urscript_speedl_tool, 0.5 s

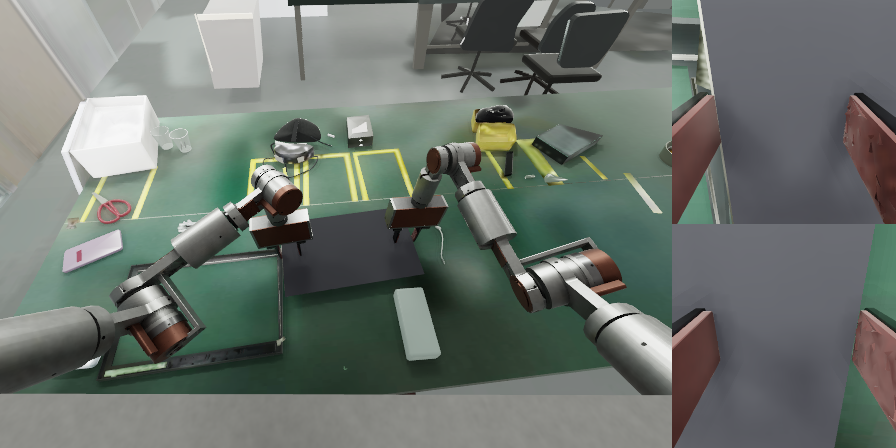R 217 731 524, -6 100 -2, 99 7 14, 52. L -133 737 471, 6 100 0, 98 -6 18, 51. Base. Camera 777, 0 79 62, 100 -1 0

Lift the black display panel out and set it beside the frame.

speedl(in_tool([-0.004, 0.046, -0.003, 0.00, 0.00, 0.00]), a=5) # right
rq_move(107) # right
speedl(in_tool([-0.005, 0.046, 0.005, 0.00, 0.00, 0.00]), a=5) # left
rq_move(108) # left
set_base([0.000, 0.000, 0.000])
